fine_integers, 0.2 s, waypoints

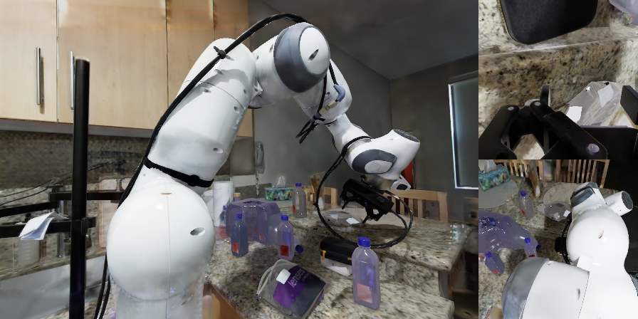R 712 27 201, 29 54 -79, -12 84 53, 75. Camera -80 -289 404, 61 79 3, 79 -61 -3
71235,2730,20064,-386,27041,8063,7484

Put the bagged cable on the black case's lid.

74724,4569,20542,-650,27292,5689,6978
